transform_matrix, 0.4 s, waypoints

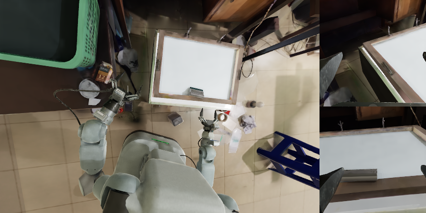R 418 -214 390, 96 14 -26, 14 -99 1, 101. L 422 324 543, 93 -26 -25, -27 -96 -1, 101. Camera 344 249 1089, -3 -17 -99, 32 -94 15
right matrix: 0.251 0.142 0.957 0.418 0.043 -0.990 0.136 -0.214 0.967 0.007 -0.255 0.390; gripper: 0.101
left matrix: 0.240 -0.273 0.932 0.422 -0.078 -0.962 -0.262 0.324 0.968 -0.010 -0.252 0.543; gripper: 0.101

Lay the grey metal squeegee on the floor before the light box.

right matrix: 0.262 0.277 0.925 0.424 0.163 -0.957 0.240 -0.211 0.951 0.088 -0.296 0.387; gripper: 0.051
